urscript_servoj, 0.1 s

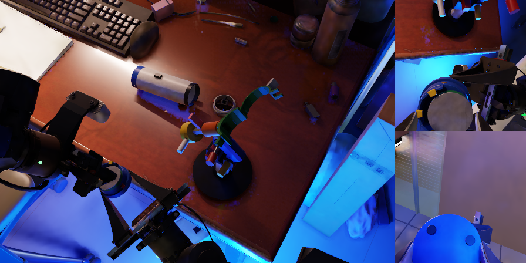R joints 68 117 52 86 20 159, 256 149 221, 66 68 33, -66 73 -19, 56. L joints -10 82 98 -86 29 17, 264 171 273, 18 -52 -83, -55 -75 35, 48. Camera 2 -4 879, 48 4 -88, 2 -100 -3
servoj([1.1805, 2.0372, 0.9136, 1.4928, 0.3491, 2.7828]) # right
rq_move(93) # right
servoj([-0.1693, 1.4395, 1.7182, -1.5037, 0.5082, 0.2944]) # left
rq_move(115) # left

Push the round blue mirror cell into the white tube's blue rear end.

rq_move(210) # right
servoj([-0.1704, 1.4393, 1.7168, -1.5059, 0.4947, 0.2956]) # left
rq_move(116) # left
